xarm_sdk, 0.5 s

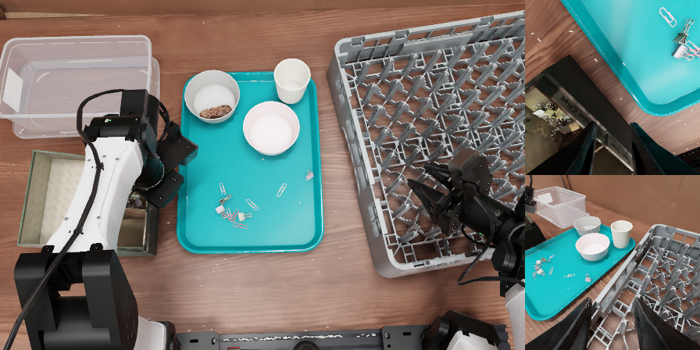R 272 -206 204, 69 60 -40, 65 -76 -2, 39. L 287 253 108, -5 1 -100, -59 -81 2, 31. Camera 61 61 906, 30 0 -95, -3 -100 -1
right.set_servo_cartesian([272.4, -206.3, 203.8, -177.8, -66.4, 38.6])
right.set_gripper_position(356)
left.set_servo_cartesian([287.2, 253.3, 107.6, 178.7, 2.8, -36.2])
left.set_gripper_position(286)

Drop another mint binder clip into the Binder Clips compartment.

right.set_servo_cartesian([272.3, -206.2, 203.8, -177.9, -66.4, 38.6])
right.set_gripper_position(362)
left.set_servo_cartesian([269.9, 172.6, 93.4, 179.4, 1.1, -60.2])
left.set_gripper_position(290)
